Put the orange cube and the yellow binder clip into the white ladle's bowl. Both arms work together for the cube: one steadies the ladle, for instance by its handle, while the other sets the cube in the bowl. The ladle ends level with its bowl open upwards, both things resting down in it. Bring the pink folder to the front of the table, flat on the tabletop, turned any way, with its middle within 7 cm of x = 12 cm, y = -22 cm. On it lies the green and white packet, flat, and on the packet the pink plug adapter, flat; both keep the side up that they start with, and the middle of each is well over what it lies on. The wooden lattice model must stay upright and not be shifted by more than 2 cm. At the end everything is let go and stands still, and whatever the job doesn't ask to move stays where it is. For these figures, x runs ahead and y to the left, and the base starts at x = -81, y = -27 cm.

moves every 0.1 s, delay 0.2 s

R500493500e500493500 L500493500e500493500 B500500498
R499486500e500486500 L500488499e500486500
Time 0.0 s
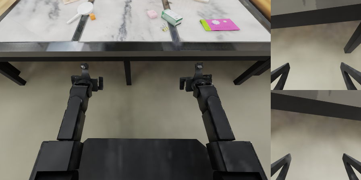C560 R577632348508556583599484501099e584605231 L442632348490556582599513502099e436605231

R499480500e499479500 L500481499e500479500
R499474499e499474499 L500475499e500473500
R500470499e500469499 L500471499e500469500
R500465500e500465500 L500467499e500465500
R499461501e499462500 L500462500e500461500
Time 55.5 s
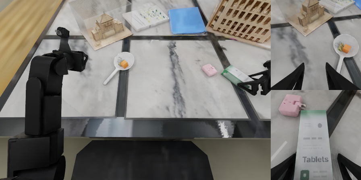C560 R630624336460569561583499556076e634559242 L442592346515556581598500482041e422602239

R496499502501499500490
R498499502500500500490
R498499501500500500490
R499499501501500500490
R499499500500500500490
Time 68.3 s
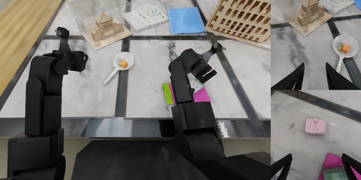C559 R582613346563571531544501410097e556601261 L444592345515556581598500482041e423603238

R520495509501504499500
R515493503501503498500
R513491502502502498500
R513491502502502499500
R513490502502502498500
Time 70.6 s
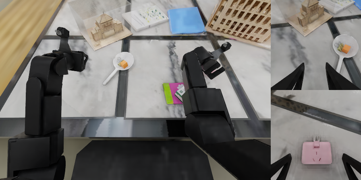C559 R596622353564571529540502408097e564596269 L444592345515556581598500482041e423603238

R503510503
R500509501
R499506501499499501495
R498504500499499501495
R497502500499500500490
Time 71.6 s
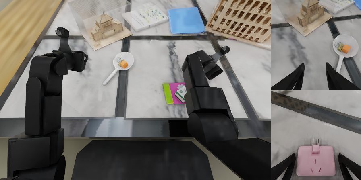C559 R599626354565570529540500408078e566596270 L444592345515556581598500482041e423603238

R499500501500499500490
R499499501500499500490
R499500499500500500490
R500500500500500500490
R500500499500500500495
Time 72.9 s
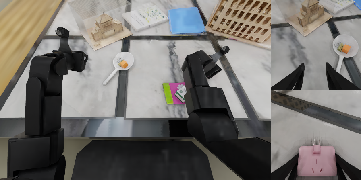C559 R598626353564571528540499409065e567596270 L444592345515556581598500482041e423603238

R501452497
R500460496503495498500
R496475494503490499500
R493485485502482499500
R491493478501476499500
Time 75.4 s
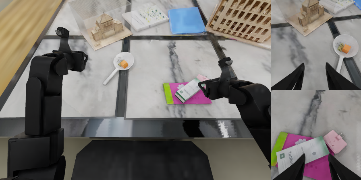C560 R570607322481570569597501526043e614588220 L442592346515556581598500482041e422602239

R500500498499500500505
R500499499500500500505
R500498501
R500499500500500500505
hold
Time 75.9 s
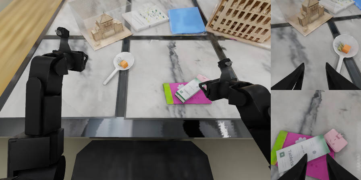C560 R570608321481570569597502526035e614587219 L442592346515556581598500482041e422602239

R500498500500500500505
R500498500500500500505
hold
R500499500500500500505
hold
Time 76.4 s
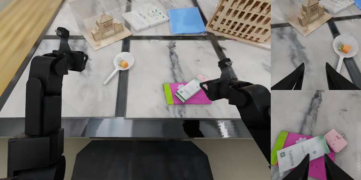C560 R570608321481570569597502526027e614587219 L442592346515556581598500482041e422602239

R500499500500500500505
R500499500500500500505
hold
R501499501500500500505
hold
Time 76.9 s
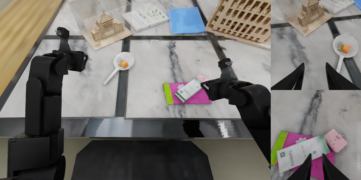C560 R570608321481570569597502526019e614587219 L442592346515556581598500482041e422602239

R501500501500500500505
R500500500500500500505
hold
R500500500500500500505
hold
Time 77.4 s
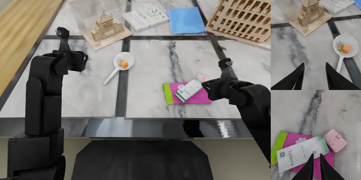C560 R570608321481570569597501526011e614587219 L442592346515556581598500482041e422602239

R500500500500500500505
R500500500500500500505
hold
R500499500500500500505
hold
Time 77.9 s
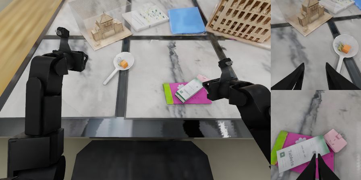C560 R570608321481570569597501526003e614587219 L442592346515556581598500482041e422602239

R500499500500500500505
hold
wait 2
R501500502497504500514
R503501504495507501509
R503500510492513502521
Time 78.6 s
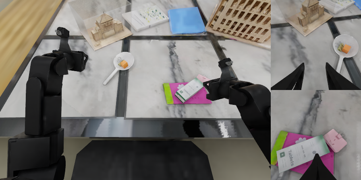C560 R572609321483572567597502523003e613588221 L442592346515556581598500482041e422602239

R504498515488518503515
R500497520488519505528
R503500519487520504520
R503503518485521504531
R503503518485521504521e510480556
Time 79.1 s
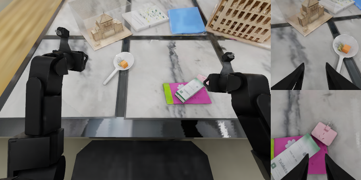C560 R577610324500586552599506489040e610589234 L442592346515556581598500482041e422602239

R502503519485520503530e548436577
R513501517483517497521
R522498518486517495526
R510502516487515498516
R503504509490511500515e500467535
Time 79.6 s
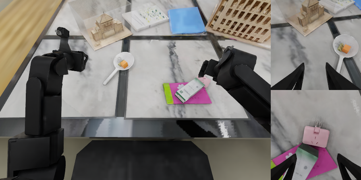C560 R582610332509596526587505450085e617573261 L442592346515556581598500482041e422602239

R508502506493507497508
R509496506498504498505
R504498505
R502499501
hold
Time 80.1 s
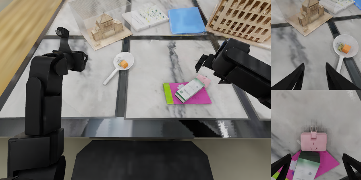C560 R581613333509599512580500440098e617563273 L442592346515556581598500482041e422602239

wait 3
R500510503
R498520505
R496525504
R490530499497500503500e490512500
R494526498498500502500e494507500
R501518501
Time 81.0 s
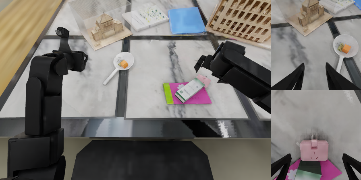C560 R582620336509599513580501440098e615566272 L442592346515556581598500482041e422602239

R498515500
R494516497
R494509497498500502494
R495505498499500502494
R495503499499500501487
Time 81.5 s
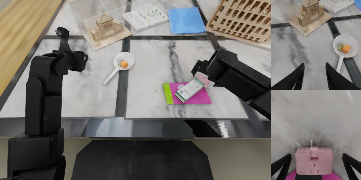C560 R583625337512598514580499440097e614568272 L442592346515556581598500482041e422602239

R495503497499500501487
R495503498499500501487
R494502498500499502487
R494502498500499501487
R497502497499500501487e500498501
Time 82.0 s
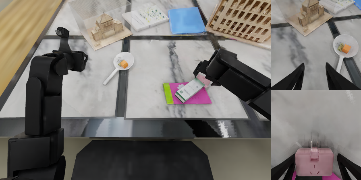C560 R583626337511598514580499440072e614569272 L442592346515556581598500482041e422602239

R498500500500500500487
R500498501500499500487
R500498500500500500494
R501498500500500499494
R501499500500500500494
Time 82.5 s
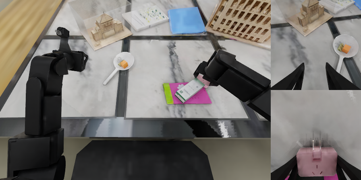C560 R582627337510599513580500440065e613569272 L442592346515556581598500482041e422602239

R500500500500500500504
hold
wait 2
R500489500
R500479500
R499465499
